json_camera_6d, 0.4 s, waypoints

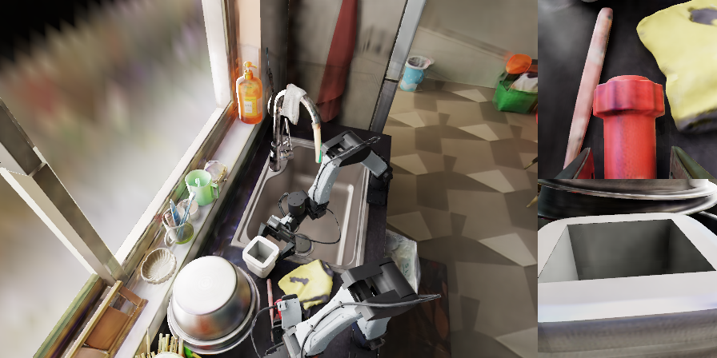R -5 236 1035, -62 66 -42, -78 -46 43, 89. L 47 401 925, -18 -11 98, 97 -17 16, 42. Camera 982, 0 -68 -74
{"right": {"position": [-0.005, 0.236, 1.035], "rotation": [-0.090, -0.595, -0.799, -0.780, -0.457, 0.428], "gripper": 0.089}, "left": {"position": [0.047, 0.401, 0.925], "rotation": [-0.149, -0.979, -0.139, 0.973, -0.170, 0.156], "gripper": 0.042}}

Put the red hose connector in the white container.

{"right": {"position": [-0.005, 0.236, 1.035], "rotation": [-0.089, -0.595, -0.799, -0.780, -0.457, 0.428], "gripper": 0.049}, "left": {"position": [0.045, 0.405, 0.942], "rotation": [-0.160, -0.977, -0.141, 0.969, -0.183, 0.167], "gripper": 0.041}}
